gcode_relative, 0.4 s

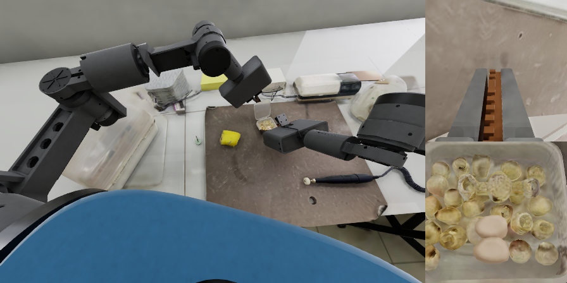R 433 -96 32, 53 37 -77, 56 -83 -1, 58. L 521 -35 61, 21 -54 -81, 47 -67 57, 0. Base. Head 15 66. Camera 147 17 486, 39 15 -91, 24 -97 -6

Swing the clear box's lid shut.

T1 G91 G1 X0.0 Y0.0 Z0.0 A0.0 B0.0 C0.0 S52.8
T2 G91 G1 X-19.2 Y-13.5 Z15.6 A-1.6 B2.3 C-2.3 S0.0
